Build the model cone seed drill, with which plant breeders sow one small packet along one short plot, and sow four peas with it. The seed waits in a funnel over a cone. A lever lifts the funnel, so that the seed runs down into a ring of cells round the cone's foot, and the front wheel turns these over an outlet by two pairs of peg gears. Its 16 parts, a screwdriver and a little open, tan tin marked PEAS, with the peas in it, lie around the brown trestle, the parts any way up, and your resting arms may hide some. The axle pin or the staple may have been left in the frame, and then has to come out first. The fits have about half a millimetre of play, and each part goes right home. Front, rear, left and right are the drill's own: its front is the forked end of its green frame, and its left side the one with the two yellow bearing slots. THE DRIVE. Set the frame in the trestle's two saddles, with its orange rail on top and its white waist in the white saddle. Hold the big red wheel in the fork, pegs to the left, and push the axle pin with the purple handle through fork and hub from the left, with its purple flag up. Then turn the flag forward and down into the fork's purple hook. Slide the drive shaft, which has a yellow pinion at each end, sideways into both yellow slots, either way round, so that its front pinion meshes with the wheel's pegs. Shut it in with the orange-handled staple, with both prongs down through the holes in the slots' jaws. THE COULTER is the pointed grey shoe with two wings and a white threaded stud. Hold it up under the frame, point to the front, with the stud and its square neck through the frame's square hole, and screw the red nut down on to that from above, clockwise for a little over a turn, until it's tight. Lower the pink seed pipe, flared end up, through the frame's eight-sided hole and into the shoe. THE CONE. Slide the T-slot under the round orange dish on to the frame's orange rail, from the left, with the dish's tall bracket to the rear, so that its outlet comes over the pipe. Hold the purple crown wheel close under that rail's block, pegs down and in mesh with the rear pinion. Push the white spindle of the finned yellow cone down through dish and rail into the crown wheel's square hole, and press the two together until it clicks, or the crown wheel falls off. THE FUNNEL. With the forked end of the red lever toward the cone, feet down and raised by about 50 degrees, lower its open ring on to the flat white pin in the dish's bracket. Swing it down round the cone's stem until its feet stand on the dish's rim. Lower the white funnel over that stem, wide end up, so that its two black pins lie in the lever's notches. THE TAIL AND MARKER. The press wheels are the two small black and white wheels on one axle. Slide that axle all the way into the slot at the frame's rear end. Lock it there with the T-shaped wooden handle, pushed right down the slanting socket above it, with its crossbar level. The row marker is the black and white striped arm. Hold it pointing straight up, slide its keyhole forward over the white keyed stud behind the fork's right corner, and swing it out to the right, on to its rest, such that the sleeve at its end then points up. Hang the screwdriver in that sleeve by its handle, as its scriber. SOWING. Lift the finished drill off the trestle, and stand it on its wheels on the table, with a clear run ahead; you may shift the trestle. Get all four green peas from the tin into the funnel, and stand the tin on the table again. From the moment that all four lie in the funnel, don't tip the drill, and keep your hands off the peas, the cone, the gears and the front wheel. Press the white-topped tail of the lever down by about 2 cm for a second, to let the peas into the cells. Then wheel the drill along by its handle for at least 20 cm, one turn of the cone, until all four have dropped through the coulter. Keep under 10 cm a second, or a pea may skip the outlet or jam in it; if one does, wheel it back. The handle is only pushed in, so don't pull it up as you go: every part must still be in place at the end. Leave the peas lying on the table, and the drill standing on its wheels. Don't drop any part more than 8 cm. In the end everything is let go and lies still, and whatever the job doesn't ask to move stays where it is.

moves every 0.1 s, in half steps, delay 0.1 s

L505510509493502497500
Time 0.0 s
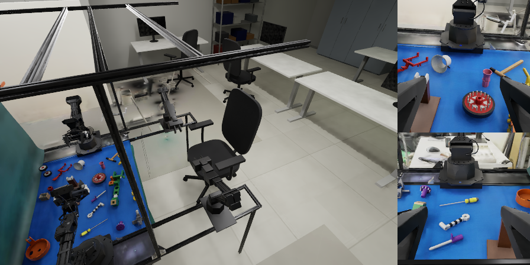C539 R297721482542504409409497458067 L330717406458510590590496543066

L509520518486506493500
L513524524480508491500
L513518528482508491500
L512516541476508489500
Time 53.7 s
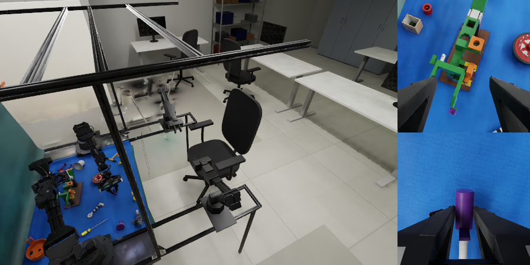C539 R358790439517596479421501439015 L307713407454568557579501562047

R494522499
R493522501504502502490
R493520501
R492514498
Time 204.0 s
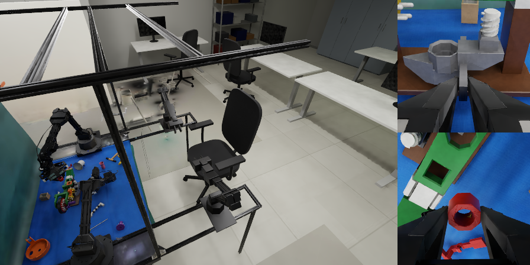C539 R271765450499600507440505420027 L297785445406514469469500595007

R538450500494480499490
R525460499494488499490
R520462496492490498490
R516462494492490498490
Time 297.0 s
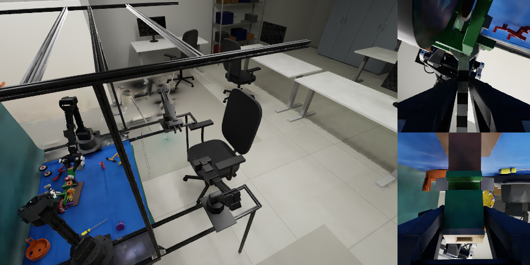C539 R277767464519549415597503523032 L282754418498545589409536480009

R498506504 L487502500508500468492
R499504502 L487500500508500468492
R499504502 L488500501508500468492
R499504502 L487500500508500468492
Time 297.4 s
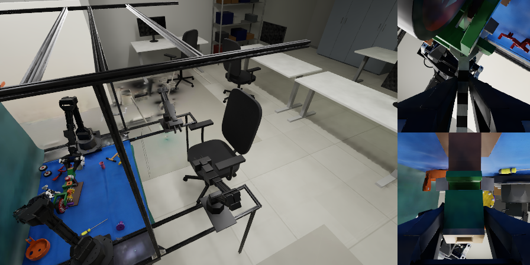C539 R277767464519549415597502523032 L280755417507540591418555482009

L488502501508502468492
L488502501508502468492
L488502501506500468492
L487502500506500468492
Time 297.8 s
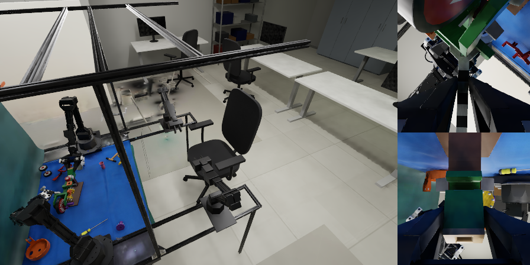C539 R277767464519549415597502523032 L279756417514535593429569484009

L488502501508500468492
L490504502508500468492
L488504501509500467492
L488502501509500467492
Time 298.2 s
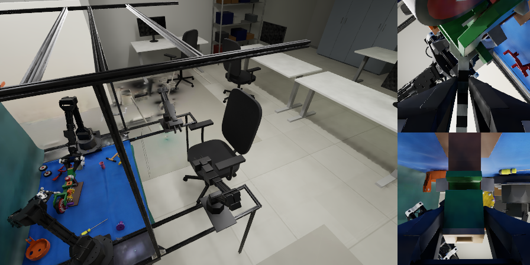C539 R277767464519549415597502522032 L278756417519530594441579487009

L490502502508500468492
L491504500508500468492
L490504502509500467492
L490504502509500467492
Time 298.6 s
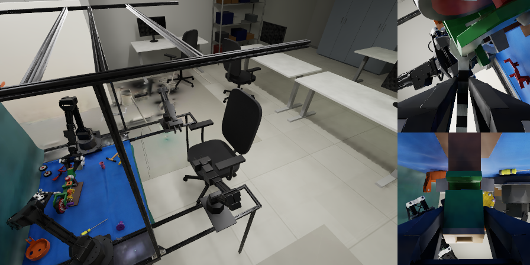C539 R277768464519549415597502522032 L277758417525521595458590491009

L490504502508500468492
L493504501508500468492
L492504503507500466492
L493506501507500466492
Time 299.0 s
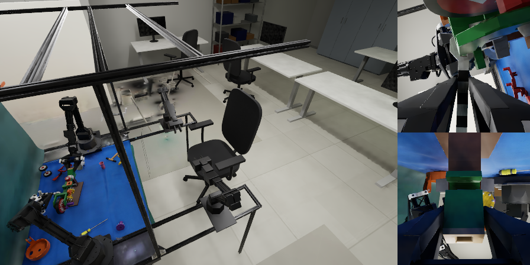C539 R277768464519549415597502522032 L276759417527514595473596494009

L493504501508500468492
L492508503507500472492
L490510502506498474492
L490506502504498482492
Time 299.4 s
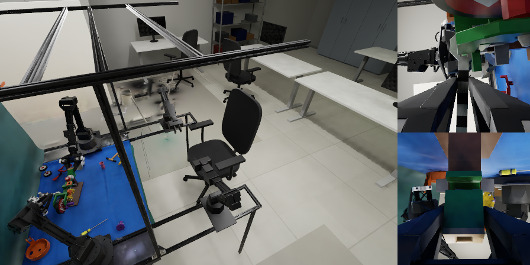C539 R277768464519550415597502522032 L276760417529506596489599497009

L492504503502498490492
L492502503
L492502503
L492502503
L492502503
